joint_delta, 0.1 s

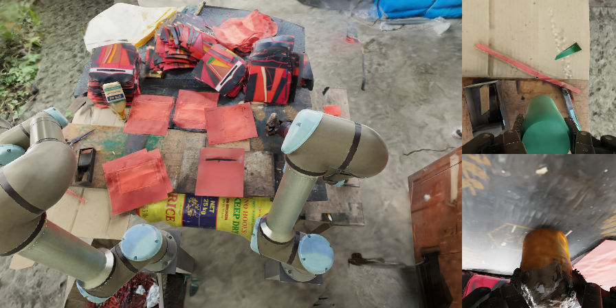R joints 73 -65 136 -203 -59 -30, 588 -179 71, 69 33 -64, -43 90 0, 61. L joints 136 -74 103 -119 -91 48, 294 771 112, 0 -1 -100, 2 100 -1, 50. Camera -118 -14 1054, 48 3 -88, 6 -100 0

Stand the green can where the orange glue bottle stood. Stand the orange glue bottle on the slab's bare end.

R500472498530500500461 L500490489519499500460
